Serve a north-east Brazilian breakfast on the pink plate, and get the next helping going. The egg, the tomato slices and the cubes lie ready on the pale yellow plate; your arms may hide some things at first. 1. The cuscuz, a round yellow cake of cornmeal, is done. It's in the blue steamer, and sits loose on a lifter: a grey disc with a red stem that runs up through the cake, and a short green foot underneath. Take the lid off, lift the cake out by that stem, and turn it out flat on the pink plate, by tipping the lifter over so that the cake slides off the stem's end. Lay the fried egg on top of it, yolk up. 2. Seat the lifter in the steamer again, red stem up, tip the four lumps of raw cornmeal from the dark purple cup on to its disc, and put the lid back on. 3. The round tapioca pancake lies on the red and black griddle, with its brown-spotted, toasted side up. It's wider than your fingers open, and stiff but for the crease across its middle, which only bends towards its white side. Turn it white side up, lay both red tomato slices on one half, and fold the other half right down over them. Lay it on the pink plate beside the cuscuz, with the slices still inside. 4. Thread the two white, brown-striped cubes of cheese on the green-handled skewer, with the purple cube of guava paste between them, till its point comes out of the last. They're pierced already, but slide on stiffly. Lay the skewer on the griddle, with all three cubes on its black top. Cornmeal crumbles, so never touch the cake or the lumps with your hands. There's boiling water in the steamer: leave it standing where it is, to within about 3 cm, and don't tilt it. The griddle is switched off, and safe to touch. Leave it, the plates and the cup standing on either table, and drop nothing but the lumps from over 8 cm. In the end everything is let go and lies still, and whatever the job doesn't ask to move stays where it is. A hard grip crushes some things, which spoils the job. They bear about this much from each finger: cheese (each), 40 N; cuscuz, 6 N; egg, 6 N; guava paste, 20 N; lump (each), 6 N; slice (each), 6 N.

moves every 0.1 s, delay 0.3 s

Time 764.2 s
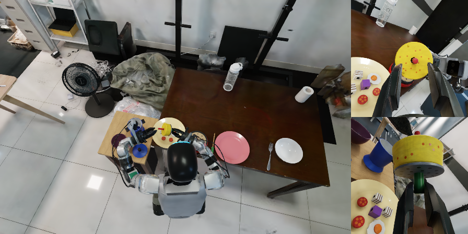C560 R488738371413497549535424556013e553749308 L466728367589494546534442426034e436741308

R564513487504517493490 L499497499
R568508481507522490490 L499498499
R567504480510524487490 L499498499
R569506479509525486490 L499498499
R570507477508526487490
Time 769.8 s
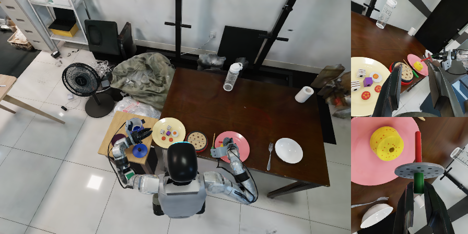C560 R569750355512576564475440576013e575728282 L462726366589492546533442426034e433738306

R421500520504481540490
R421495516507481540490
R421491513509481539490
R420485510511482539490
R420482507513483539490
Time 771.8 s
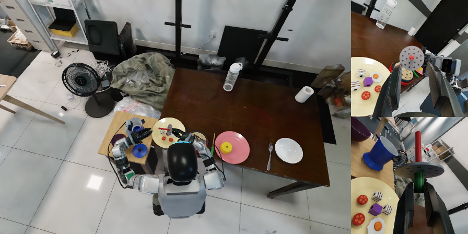C560 R488738371414498550534424555013e547752307 L462726366589492546533442426034e433738306

hold
hold
hold
L511503503
L522506505499501500500
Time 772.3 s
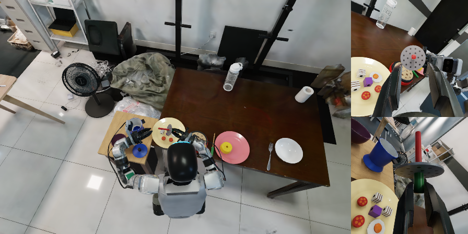C560 R488738371413497550535424556013e547752307 L462726366589492546533442426034e433738306

L528506506
L528505505
L524504505
L522503505
L513501503500501500467
L508501501500501500467
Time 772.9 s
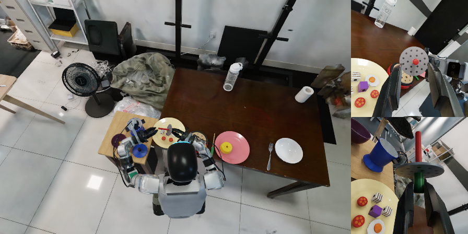C560 R488738371413497550535424556013e547752307 L470729368589493546533441427034e437741308

L504500500500501500480
L503500500500501500493
L503499500500501500493
L503499500500501500493
L503500500
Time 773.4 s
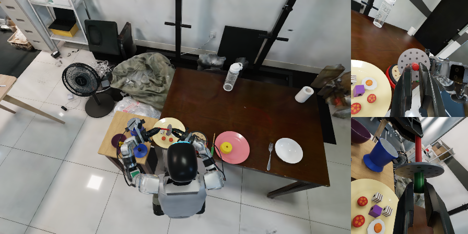C560 R488738371413497550535424556013e547752307 L473729369589493546533440427009e439742309

L503500499
L502500499
L502500499
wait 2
R499500500500500500526
R499500500500499500526
R500500500500500500520
R501501501 L497498502
R501501501 L497499501
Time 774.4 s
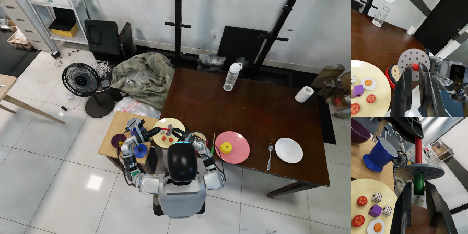C560 R488738371413497550535424556026e547752307 L474730369589493544532440427009e439742310

R502501501 L497499501
R502501501 L498499501
hold
hold
hold
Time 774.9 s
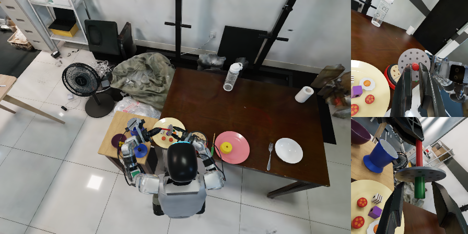C560 R488737371413497549534424555037e548752307 L474729369589492544531440426009e439742310

hold
R517504494498500499500
R534507488496500498500
R539512495487498492500 L481501508499494515493
R534512507480497487500 L463502517498489529493
R531519519472498481500 L450503523496485539493
R531525523468500478500 L449506524494484539493
R533532522468503474463 L446509524494483540493
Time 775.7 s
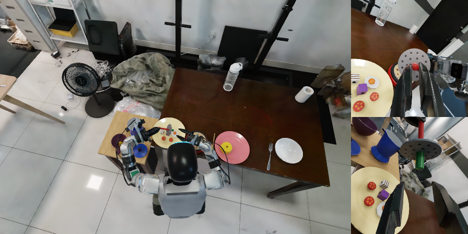C560 R498742369413508549529428563037e554749305 L471729371588501548540444428009e437740310

R536538520470505471463 L444509523494483540493
R539543516474508466476 L443509523494483540493
R542545516478509462500 L442509523494482540493
R545546514481510459500 L459510515495487527493
R547546513483511458500 L477509507496492514493
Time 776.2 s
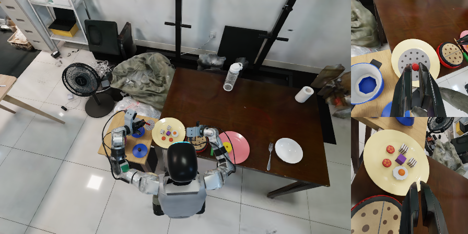C560 R510752378425557535505452588002e559739319 L449728380560550562579478443009e426721314

R535531508489508471500 L490506502498496504493
R522516505495505485500 L493500502500497501493
R511502503499503496500 L493498502
R506496505 L493498502
R505495505 L495498501
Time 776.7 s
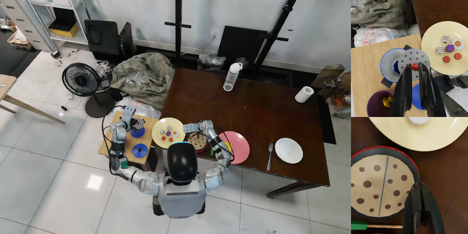C560 R523769382467592522494474596000e557731329 L438731384536568563588498452009e426713317

R505495506 L497498501
R505496505 L499498501
R503497504
R501498502
R501499501
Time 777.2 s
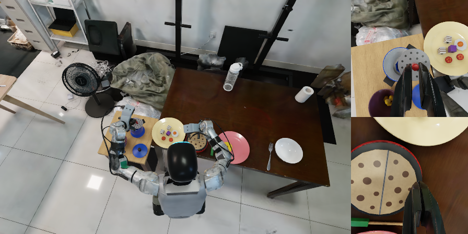C560 R525770383469593522495475597000e557731329 L437731384534568564589499454009e426713317

hold
hold
R502507507 L494507508498500502493
R503515513 L489514516496501503493
R503521514 L485524520494500505493
R502523509 L485531518492499505493
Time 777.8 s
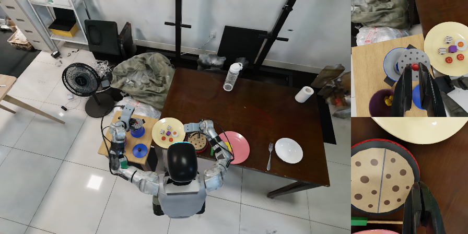C560 R525769384470592523496474597000e556731330 L436730385534568565589499454009e426713318

R501520503 L489538510491496505493
R499518499 L492543504490492505493
R498511498 L497545500493494504493
R498508497 L499545499495496503493
R497505493 L500540500
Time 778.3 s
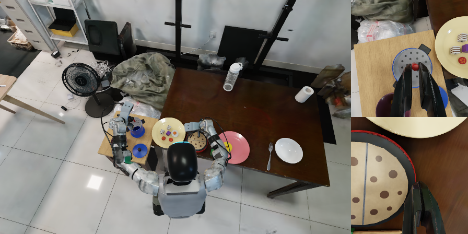C560 R526777388470592524497474597000e553731332 L431740392529574560590500457009e430712324

R494506487 L502534502
R492503483 L501527501
R491501480 L501521500
R491501478 L501512500
R491501477 L503506501
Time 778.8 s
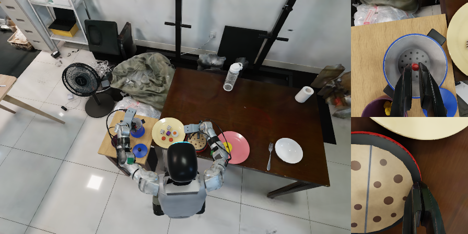C560 R525779386470592524496473596000e554733330 L431757391524579557592500462009e433719324

R491501477 L502503500500501500514
R491501477 L502502500500501500513
R494501484 L503501500500501500510
R498501492 L502502499
R501487498501501501500 L502502499
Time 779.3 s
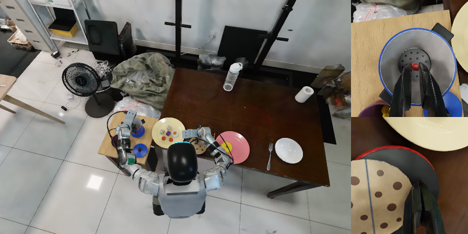C560 R522779377469592524496473596000e557737325 L430761391524578557592500462014e433721324

R503474499503503503500 L502502499
R504471499511508512523 L502502499
R503476497517512519523
R504481495522515525517
R504477499525517526500
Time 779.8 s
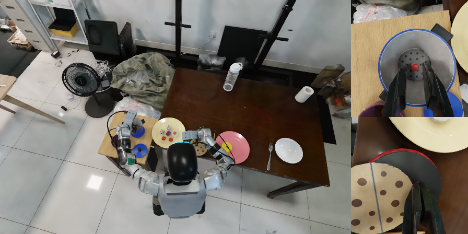C560 R522774375468591527499471596003e559738321 L430761391524578557592500461020e433721324

R504475499527518528500
R504473499528518528500
R505474498528518528500
R506475496527517528500
R505480492522517530500
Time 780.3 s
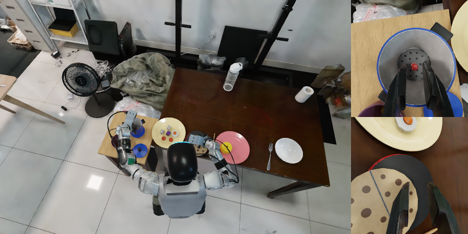C560 R525769372452563561536451579023e561746301 L431762391524579557592500461020e433722324

R505485489518516531500
R504489486512515533500
R503493483507514534500
R502498479501513537500
R502501478497512539500
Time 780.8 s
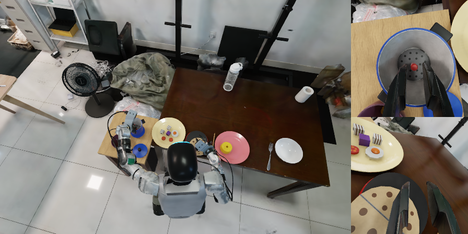C560 R529762370456519588576455547023e552750283 L431762391524578557592500461020e433722324

R501503476493510541500
R500505475490508542500
R497506474489506543500
R496506475489506544500
R495503483493503530500e497491485 Le500500500
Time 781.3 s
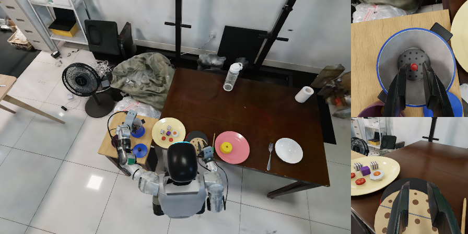C560 R533762362472503596596503528023e542750273 L431762391524578557592500461020e433722324

R495503483493503530500
R495505479491504534500
R497507474488507543500
R495507474488506545500
R495506475489507544500
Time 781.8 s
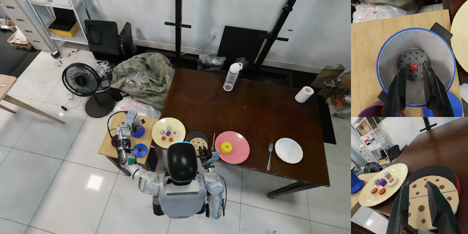C560 R534765354480504598585550516023e539746266 L431762391524578557592500461020e433722324

R495506475489507544500
R496508478490506543500
R496511480492506542500
R496520488498504535500
R495528494502503528500
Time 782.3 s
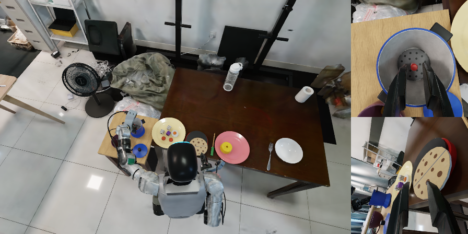C560 R535769344486513598542590494023e536741259 L431762391524578557592500461020e433722324

R496523496502502517500
R497514493499501509500
R497505492498501505500
R496502494499500504500
R495501495499500503500
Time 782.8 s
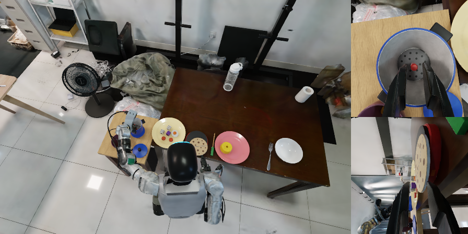C560 R535776343486508599505600492023e537743261 L431762391524578557592500461020e433722324

R495501495499500503500
R496501496
R497500497
R498499499
hold
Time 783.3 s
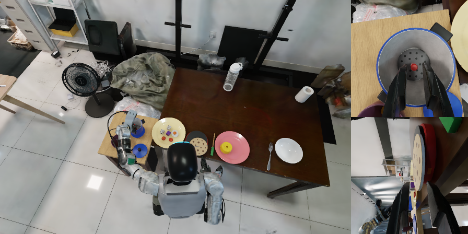C560 R535777341487509599503600491023e537742261 L431762391524578557592500461020e433722324

hold
hold
hold
R498505505
R497505505e502504504 Le500500500
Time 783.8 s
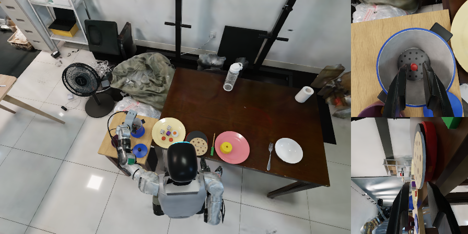C560 R534777341486509599502600492023e537742260 L431762391524578557592500461020e433722324

R498505503e506502503 Le500500500
R495508504
R496507511
R496506510e502506508 Le500500500
R497504511
R498503507e505503505 Le500500500
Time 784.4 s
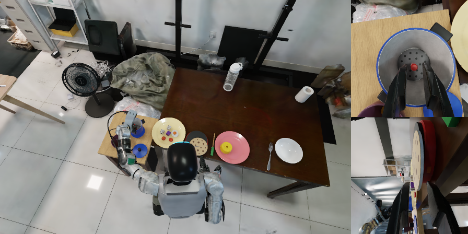C560 R533778343487508599501600492023e538743262 L431762391524578557592500461020e433722324

R498502511
R498502514
R498502511499500500477
R499501505499500500477
R500502501499500500489
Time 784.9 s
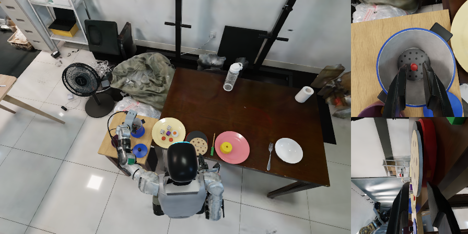C560 R532779348487509599501600491023e539746265 L431762391524578557592500461020e433722324

R500503500
R500504500
R500504500
R500503500
R500503500
R500502500
R500502500
R500502499
R500502499
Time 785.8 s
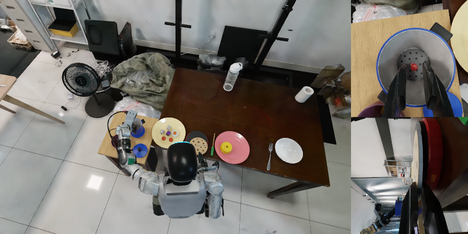C560 R531778350487507599501600493005e539747267 L431762391524578557592500461020e433721323

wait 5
L498486497
L497472494
L488463487
L481463484501500498500
L466471476502498497507
L456481471502496496507
L454495471504490495500
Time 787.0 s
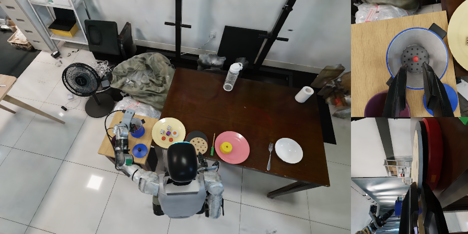C560 R531778350487507599501600493005e539747267 L428753388523579557592501461020e430719321

L458504475506486494500
L461516478507480493500
L461518482509476494500
L459525481510472494500
L458530479510470494500
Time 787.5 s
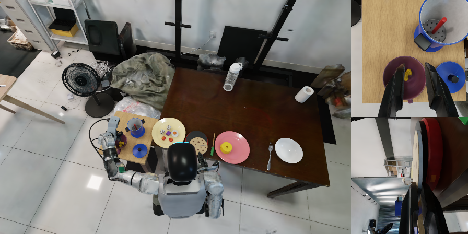C560 R531778350487507599501600493005e539747267 L410753374520578560597496474026e423717309

L470516488508479496500
L483502497506489499500
L492495500503497501500
L496498499
L497498499
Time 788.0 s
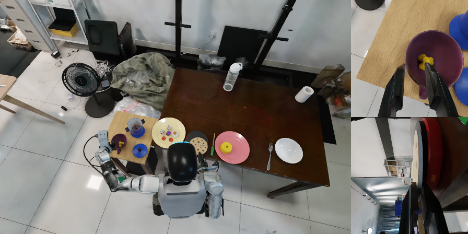C560 R531778350487507599501600493005e539747267 L396765365501570571599489509026e423726299

L497499499
L497499498
L498499499
hold
hold
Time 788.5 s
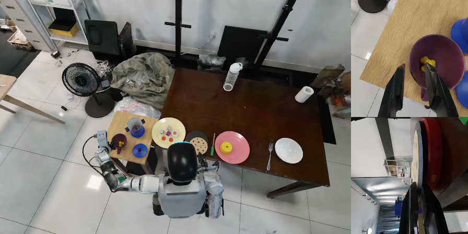C560 R531778350487507599501600493005e539747267 L395765365500569572599489510026e423726299

hold
L498512507
L497524514
L497530515
L498531509496500501500
L499521503496501501500
L501513499497501501500
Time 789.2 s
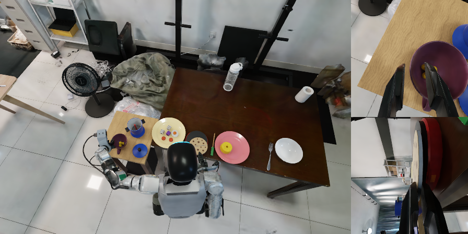C560 R531778350487507599501600493005e539747267 L394767369500567574599488511026e424727303

L502507497498502501474
L504504500499502501474
L504503502499502500487
L504503502499502500494
L504503500499501500494
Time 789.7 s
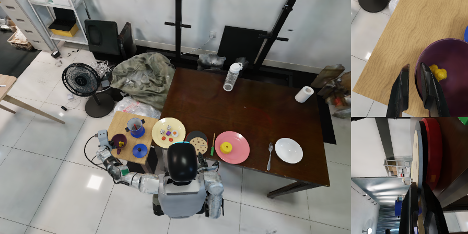C560 R531778350487507599501600493005e539747267 L393773370499569573599489512011e426727309

L503503500499501500494
L503502500
L501503499
L502502499
L501503499
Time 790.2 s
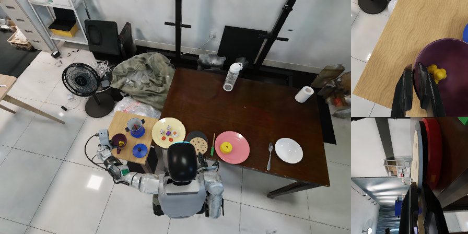C560 R531778350487508599501600493005e539747267 L394773371499569573599490510008e426727309

L502502499
L501502499
L501501499
L500502499
L501502499
L500502499
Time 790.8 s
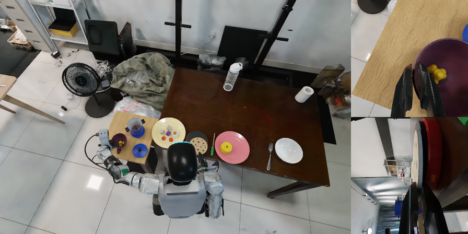C560 R531778350487508599501600493005e539747267 L394773371500569573599490510008e426727309

hold
L500502499
hold
hold
hold
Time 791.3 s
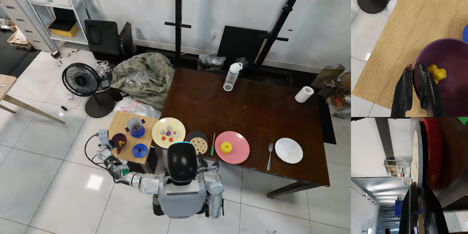C560 R531778350487508599501600493005e539747267 L394773371500569573599489510008e426727309

R500487500500499497496 L501485499
R500474500501499495496 L501469499
R499465501502498482496 L498451505503500506494
R498459505506496470496 L493435515508500513494
R498456507509495461496 L490426524513502525494
R498454508511494459496 L487424528515503534494
R497455508513493459496 L488424531517503540494
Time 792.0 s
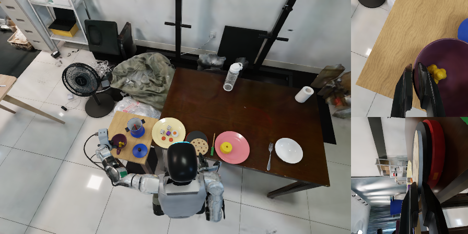C560 R532775348487516598513598486005e539744263 L394767369499572569599492511008e424726306

R496456509513492459497 L488424531517503543494
R496461508513492459497 L503433533517503541494
R495464508512492459497 L515441533517503540494
R495470507512491459497 L531455533516504536494
R494473507512490459497 L539462532516504534494
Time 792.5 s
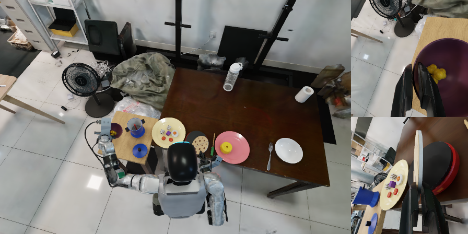C560 R533766348489520597568573492005e541741260 L391744380472555579593536507008e423723305

R493478506511490459497 L542468529515503533494
R492479507511490459497 L541469525515503533494
R491480507511489458497 L534474515515502531494
R491482507510489458497 L528478507515502528494
R491484506509489458497 L523481499515502526494
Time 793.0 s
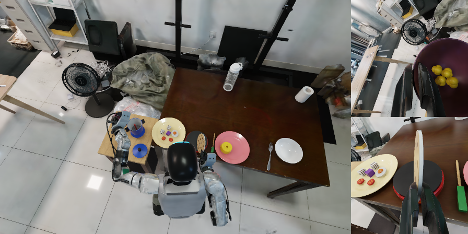C560 R534761349492519598598521504005e545740260 L406734394459526587566574510008e427727310

R492486506508490458497 L521482496515502525494
R492490505508490458497 L520483495515502524494
R492494505508490459497 L521483495515503523494
R492500505508490459496 L519483495514503523494
R492507505507491458497 L517484494513502522494
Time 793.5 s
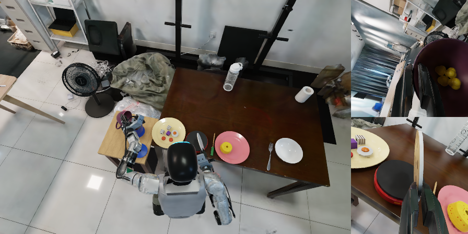C560 R533759349491517598590459515005e549740261 L417734395457499590535592518007e430732311

R492512505506492458497 L517484495513501521494
R493516504506493457496 L517486494513501520494
R494520504506493457496 L516487494512501520494
R495522504506493457497 L516486494512501520494
R495525504504494468497 L516487494512501520494
